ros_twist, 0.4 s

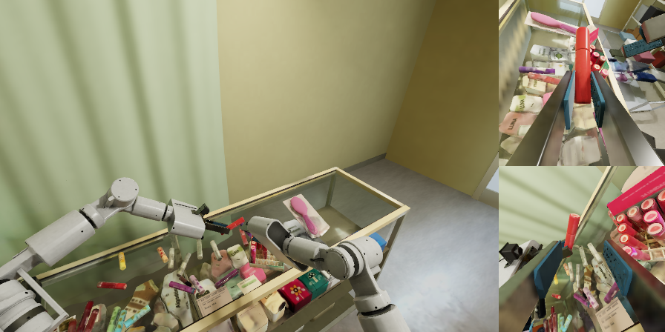R 565 -8 166, 71 51 -49, -8 -63 -77, 44. L 608 75 140, 20 -83 -51, -90 -37 25, 15. Base. Camera 52 0 697, 86 -1 -50, 0 -100 1

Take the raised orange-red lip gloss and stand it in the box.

right_twist: {linear: {x: 0.085, y: 0.070, z: 0.005}, angular: {x: 0.63, y: 0.23, z: 0.05}}
right_gripper: {position: 0.044}
left_twist: {linear: {x: -0.022, y: -0.013, z: 0.030}, angular: {x: -0.14, y: 0.02, z: -0.18}}
left_gripper: {position: 0.000}
cmd_vel: {linear: {x: 0.000, y: 0.000}, angular: {z: 0.000}}
